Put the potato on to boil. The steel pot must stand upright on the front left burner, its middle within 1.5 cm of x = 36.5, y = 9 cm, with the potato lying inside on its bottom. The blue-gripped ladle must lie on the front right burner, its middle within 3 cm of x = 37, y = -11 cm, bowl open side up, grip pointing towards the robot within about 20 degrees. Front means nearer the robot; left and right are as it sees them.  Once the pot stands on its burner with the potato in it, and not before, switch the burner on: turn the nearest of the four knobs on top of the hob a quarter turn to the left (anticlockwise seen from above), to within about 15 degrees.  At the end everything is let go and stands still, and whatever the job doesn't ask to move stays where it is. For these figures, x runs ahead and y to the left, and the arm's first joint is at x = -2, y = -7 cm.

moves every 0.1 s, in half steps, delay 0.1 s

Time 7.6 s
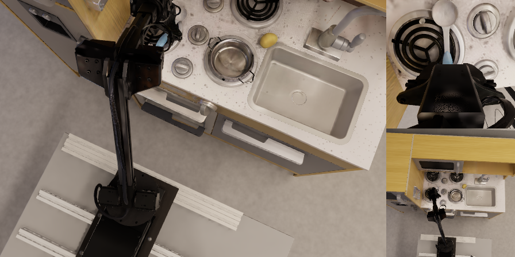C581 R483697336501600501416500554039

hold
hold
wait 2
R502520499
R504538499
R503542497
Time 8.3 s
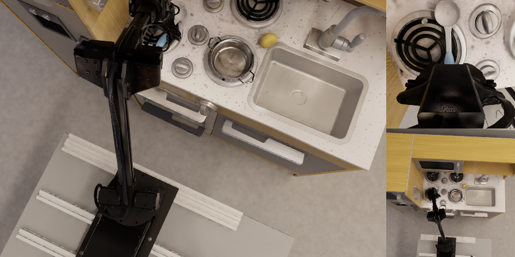C581 R483698337501600503416499554039

R502548493
R502534495
R501520497
R502510499500500500462
R503510497498500501462
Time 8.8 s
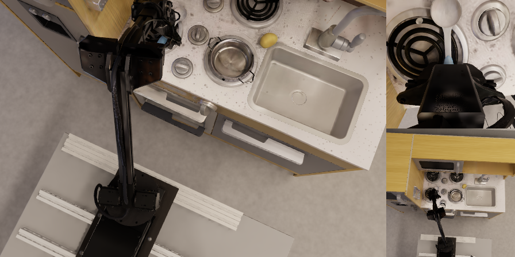C581 R483703337501600503416499555024

R503510497498500501476
R504510494497500499484
R505510496497500499484
R503508497498498501484
R503492497
R501474497
R502456499
R500438500
R501450504
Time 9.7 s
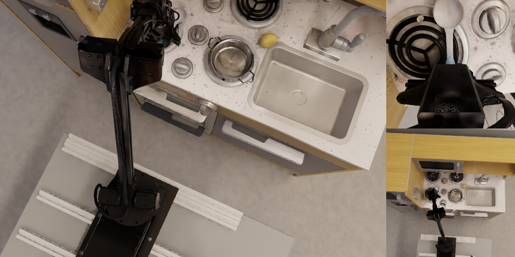C581 R482700336500600501416500554017

R500468506
R499484503
R500488500
R500488500
R501486502
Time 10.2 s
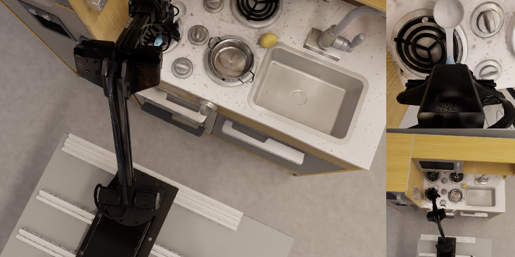C581 R482698337500600503416499554017

R501490502
R500494500
hold
hold
hold
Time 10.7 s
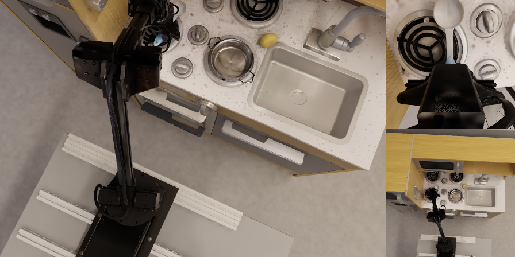C581 R482696337500600503416499554017

hold
R523490492500506500490
R550480484500512500490
R569478479500516500490
R584480478500520500490
R586488473500520500490
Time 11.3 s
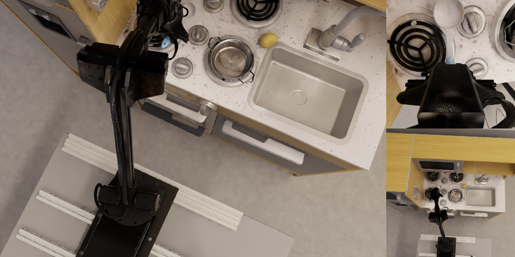C581 R491693333500600502419499558017

R586490473502520499490
R586494473502522499490
R589496474502522499490
R588498472500520500490
R587500471500520500490
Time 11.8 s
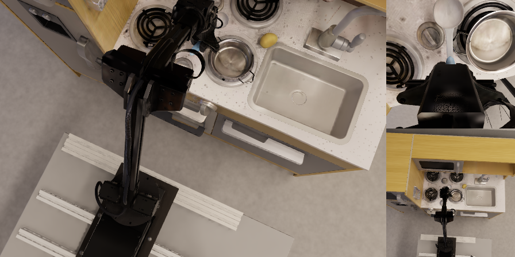C581 R508692327501600502426499568017

R587502471500522500490
R588500472502522499490
R590500472502520499490
R587502469500520500490
R587504471500522500490
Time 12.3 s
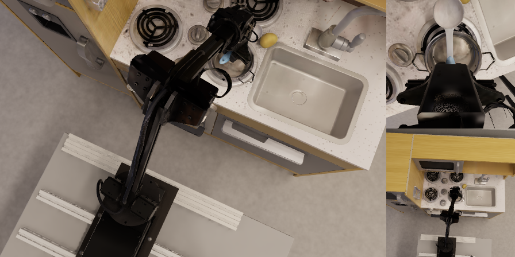C581 R526690321501600502435499576017

R587506469500520500490
R587506469500520500490
R586506467500520500490
R584516468500520500490
R581522466500520500490
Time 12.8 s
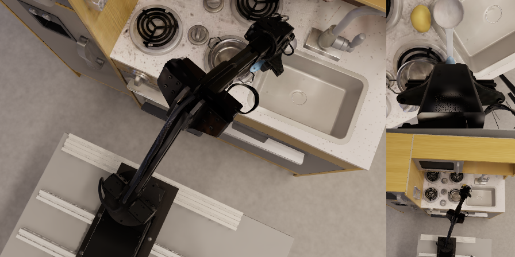C581 R544691316502600502446499584017

R574538469500520500490
R569550469498520501490
R554564474498518501490
R542576474498518501490
R525584482498518501490
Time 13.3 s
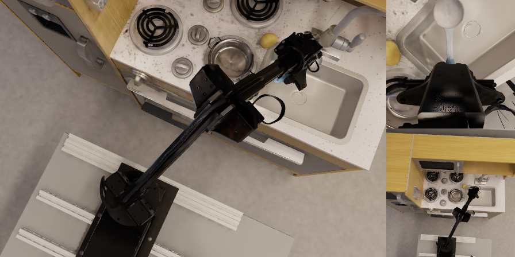C581 R556701310501600501456500590017

R519582489500518500490
R510556492500510500490
R506550494500508500490
R509546497501510497490
R508546499501512497490
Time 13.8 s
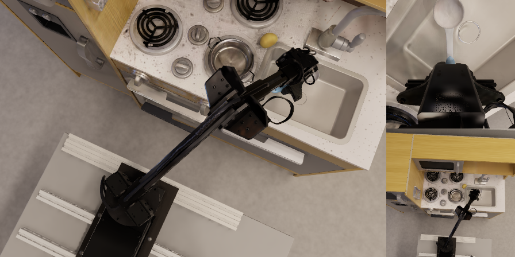C581 R558715309500600500465500594017

R505540496500508500490
R506530498
R506526500
R508524499501506497490
R508522499501506497490
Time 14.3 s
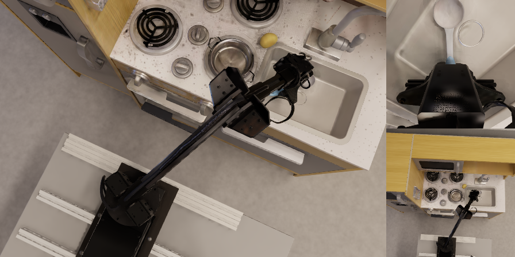C581 R558721309500600500467500595017

R506522498
R506520500
R508520499
R508514499
R506510498
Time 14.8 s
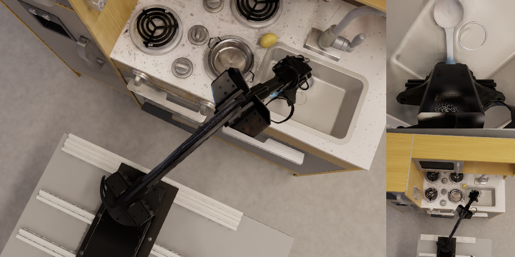C581 R558723309500600500468500595017

R506508498
R506508498
R506508498
R506508498
R503506497
R501506497
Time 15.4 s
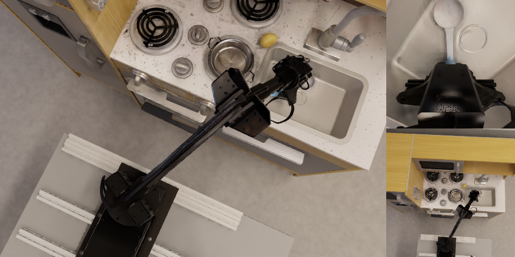C581 R559724309501600501468499595017

R501504497
R501504497
R499502496
R499502498
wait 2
R499502498500502500517
R497502499500500500517
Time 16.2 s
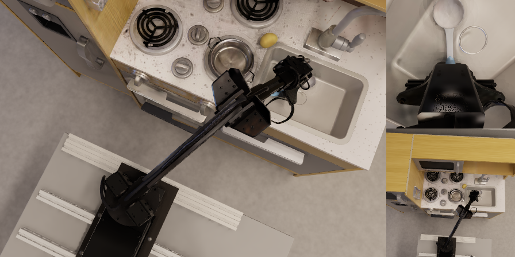C581 R559724309501600501469499595019

R500500500500500500514
R501494504
R500494506
R501496504
R499496504
R495464504500504500500
R492436503500508500500
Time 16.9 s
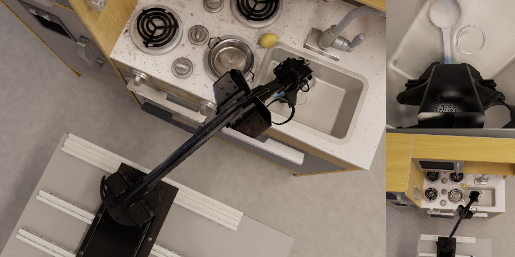C581 R558725308500600500471500596033

R489404504502518499500
R488382509503524497500
R477386508501522497500
R469400509501520497500
R457422509501516497500
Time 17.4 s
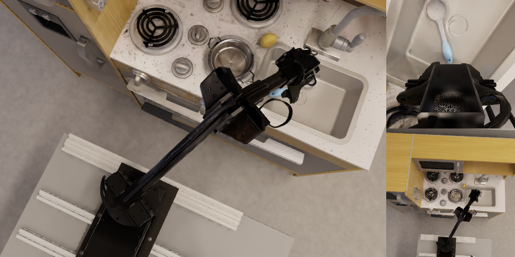C581 R555703306502600501493499600033

R445436513501512497500
R433454516502512499500
R427464516502512499500
R425476516500512500500
R423486517501512497500
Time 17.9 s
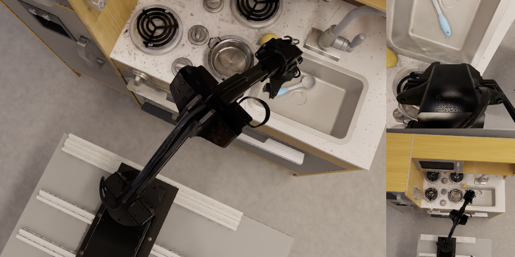C581 R541694306500600500509500600033

R427494516501508497500
R433496514500506500500
R445496513500504500500
R465496510
R472496510502500499500
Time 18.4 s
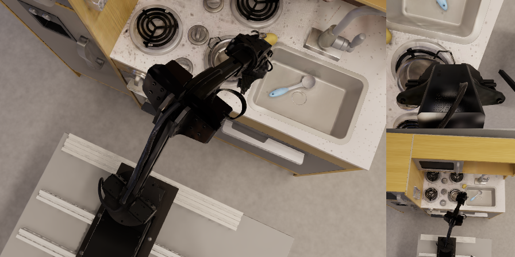C581 R528694308501600499517500598033

R470498506502502499500
R472498504500502500500
R475498507
R477498506502502499500
R477498506
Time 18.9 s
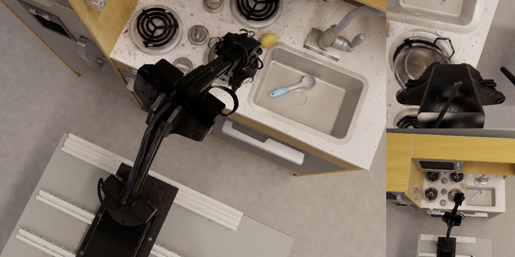C581 R524694308501600500521500598033

R477498506500502500500
R479498506
R485498505
R489498504
R493498505
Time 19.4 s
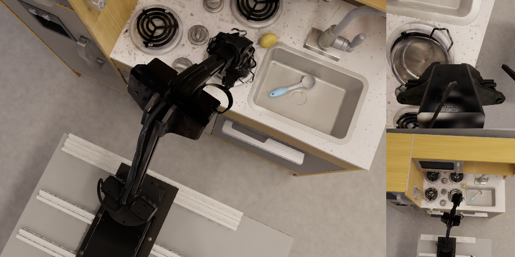C581 R521694309501600500522500597033

R494498502
R494498502
R494498502
R496498501
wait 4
R500518500
R500536500
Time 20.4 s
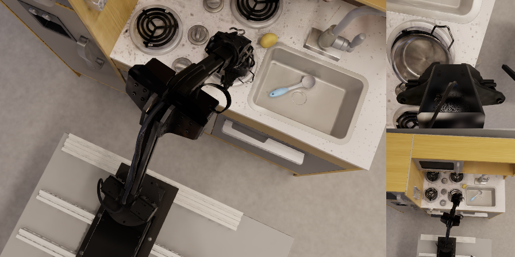C581 R521694310502600501522498598033

R499542498
R496546495
R497532497
R497518497
R498508501500502500468
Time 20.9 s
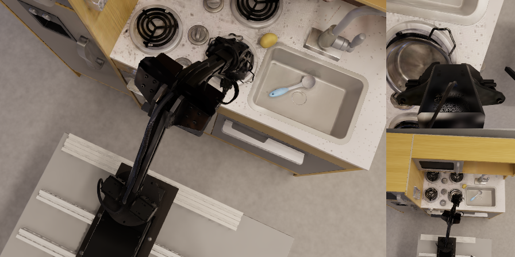C581 R521701309502600501522499598033

R501506502500502500468
R500506500498500501481
R499504498498500501492
R499506496499500503492
R499504498499500503492
R499492498
R499478498
R501464502
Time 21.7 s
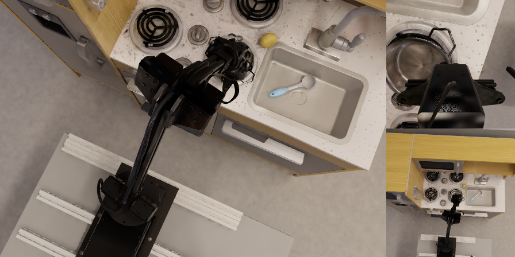C581 R521701309502600501523498597009

R500452500
R504462505
R505476507
R503488501
R503490501
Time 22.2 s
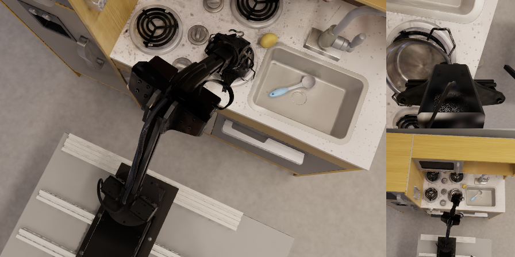C581 R521696309502600501523499597009

R503490501
R503490501
R501492502
hold
hold
hold
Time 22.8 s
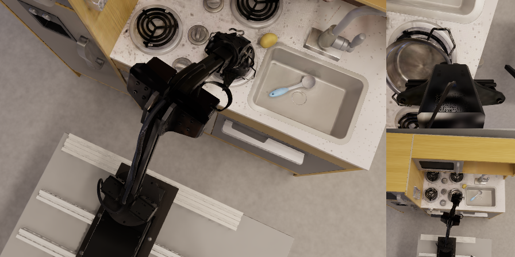C581 R521695310502600502523498597009

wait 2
R482498515500484500492
R462498529500466500492
R447496541500458500492
R439496548500456500492
R437494550501454497492
R437496550501454497492
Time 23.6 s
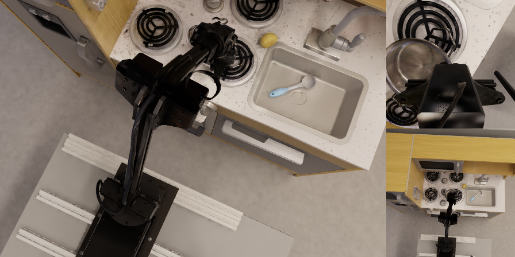C581 R511694317501600501494499600009

R437498548500452500492
R439498548500452500492
R438502546500454500492
R437502544500454500492
R437506544499454498492
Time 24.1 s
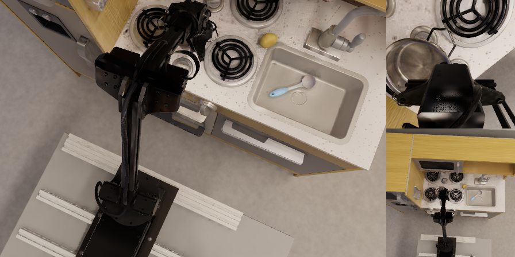C581 R499692328501600502458498591009

R439510543501456497492
R457510528500470500492
R463516522498474501492
R468520522499472498492
R468522522499474498492
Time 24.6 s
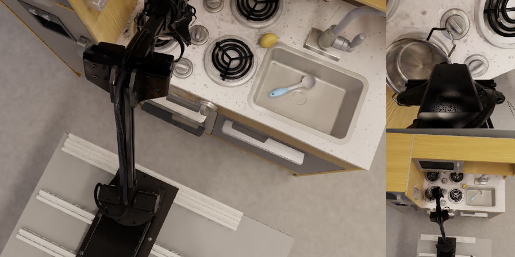C581 R490694336500600503436498577009

R474518516499480498492
R482520509500488500492
R491522505500492500492
R496522506499494498492
R494520506
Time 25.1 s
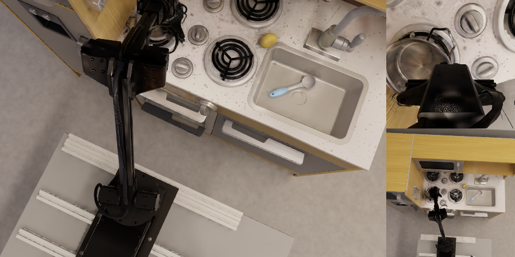C581 R487698337500600501430500571009

R494520506502494499492
R494520506502494499492
R496518506501494497492
R496512506
R496506508
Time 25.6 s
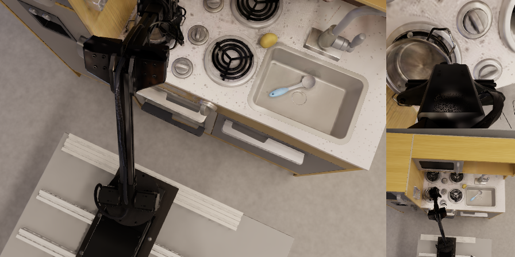C581 R486700337500600500429500570009

R498506507
R498506505
R498506505
R498506505
R497504503
R498504501
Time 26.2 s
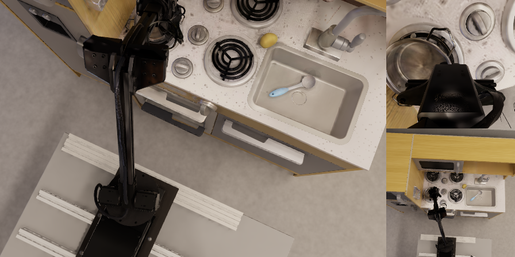C581 R485701338500600501428499570009

hold
hold
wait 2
R499502498500500500517
R499502498498500501517
R499502498498500501513
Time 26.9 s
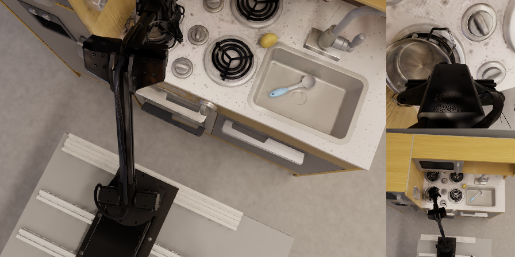C581 R485701338500600501428499569023

hold
R503494501
R502496499
hold
R506466500
R511436500
R532428501506506500532
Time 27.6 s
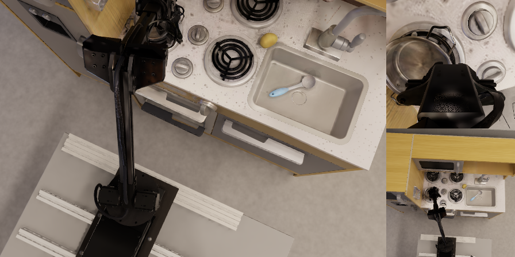C581 R485696338500600501427499568030

R552434502508510499532
R568454499506512498520
R585468493506514498500
R591480493506514498500
R595486493506516498500
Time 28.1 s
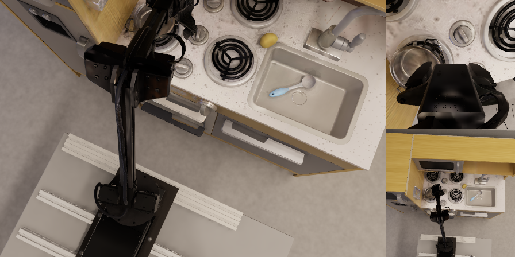C581 R496688339501600506429497571055

R595492493506516498500
R594498489504516499500
R593500488504516499500
R593508486503514501500
R593514486503516501500
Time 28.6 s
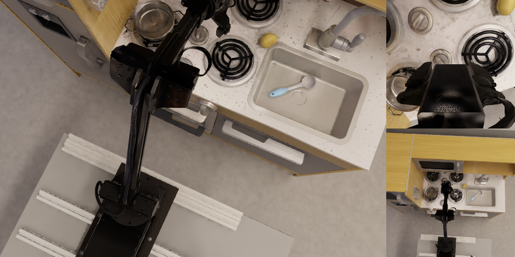C581 R515685339505599511434495575055

R593516486502516499500
R589522483503516501500
R586526484503516501500
R579530482503516503500
R566532483501514504500
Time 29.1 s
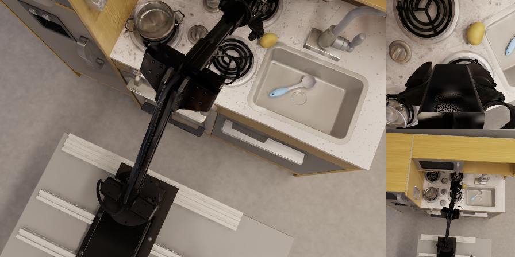C581 R535690338507599515440493580055

R556528484501512502500
R536520487501508502500
R528516488501508502500
R527514492501508502500
R526514495503506501500
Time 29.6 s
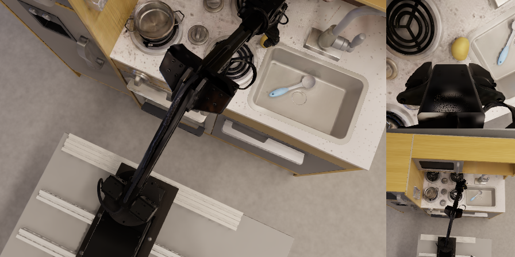C581 R541693337508599515443493582055

R523516492501506504500
R520514491501506504500
R523512492501506502500
R521512493501506502500
R521510493501506502500
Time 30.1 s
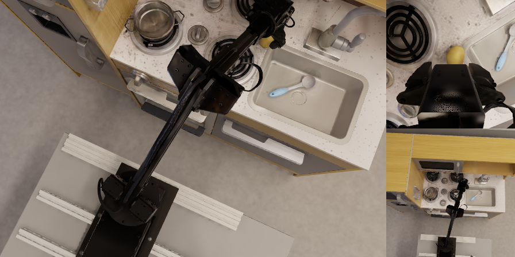C581 R545695337509598516444492582055

R514508491
R507506491
R505504492
R504502494
R504502494
R504504494
R504502494
